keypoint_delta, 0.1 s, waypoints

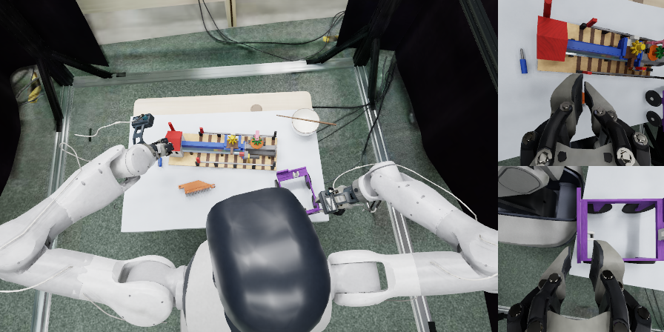R 245 1071 234, -67 73 -16, -23 0 97, 23. L -268 1011 435, 27 78 57, 93 -36 5, 0. Camera 1235, 0 94 34, 100 0 0

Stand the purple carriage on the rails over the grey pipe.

R496510496502500494500501503 L500500500500500500500500500
